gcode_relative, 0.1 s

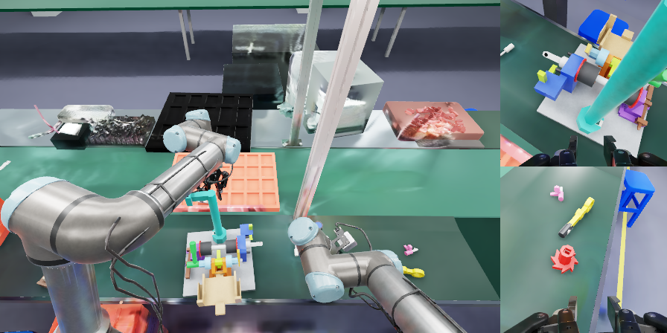R 282 -282 112, -3 -58 -81, -92 -30 26, 37. L 517 172 171, -43 -16 -89, -55 83 12, 32. Camera -59 10 974, 68 4 -73, 5 -100 0

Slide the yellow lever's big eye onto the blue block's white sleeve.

T1 G91 G1 X2.3 Y-5.2 Z-1.9 A-0.5 B-0.3 C-0.8 S36.9
T2 G91 G1 X-0.4 Y-3.0 Z-0.8 A-0.4 B0.3 C-0.7 S32.3
